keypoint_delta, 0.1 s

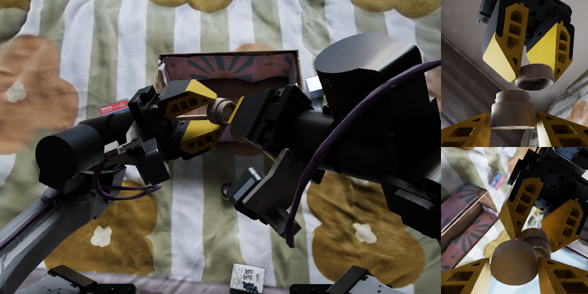R 41 425 198, -62 66 42, -64 -74 20, 32. L -3 441 225, 93 -38 3, 33 75 -57, 32. Camera 865, 1 93 38, 100 -1 0

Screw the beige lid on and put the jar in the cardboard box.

R502489502479478508495489499 L500500500489476519511524481
